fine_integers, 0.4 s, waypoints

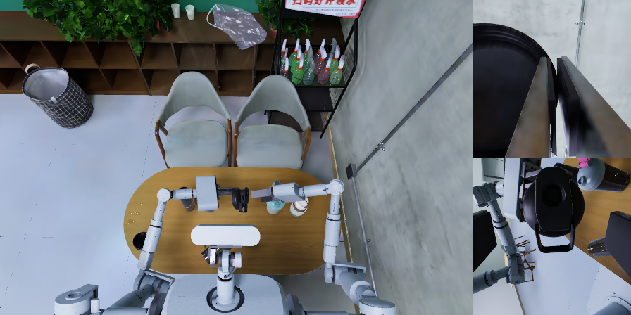R 455 -115 420, 4 88 -47, 12 -47 -87, 88. L 500 -19 363, 13 -98 -15, 98 15 -10, 4. Camera 65 -22 1526, 46 0 -89, 1 -100 0
45451,-11453,41995,-20583,-955,-1177,8777,49970,-1897,36272,11522,14586,-11132,384

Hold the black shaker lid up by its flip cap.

45898,-7899,39602,-20479,-1370,-1566,8800,49908,-1948,36695,11515,14482,-11149,0
